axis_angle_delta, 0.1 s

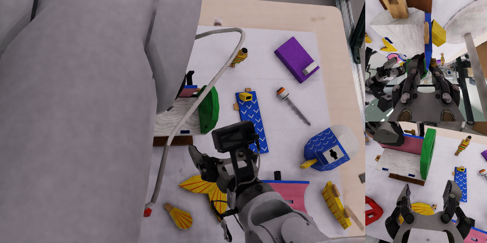R 322 -89 86, 81 21 -56, 27 -96 3, 89. L 417 8 113, 2 -50 -87, 100 3 1, 7. Camera 147 199 852, 26 -28 -92, -8 -96 27

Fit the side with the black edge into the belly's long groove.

right rotation: -0.64 0.66 0.39 0.1; gripper: 8.9
left position: -0.2 -0.4 -0.2; rotation: 0.91 0.38 -0.17 0.3; gripper: 0.0
